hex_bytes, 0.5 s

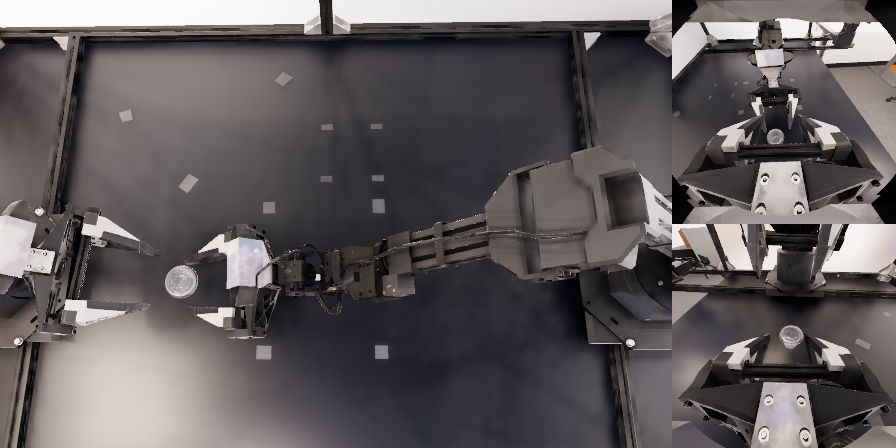R -213 739 121, -95 31 -4, -4 -1 100, 60. L -248 648 113, 91 40 -9, -9 0 -100, 60. Camera 787, -2 96 27, 100 2 0

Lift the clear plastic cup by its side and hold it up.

7A480589A7CF7FF81F000800800800800800800000
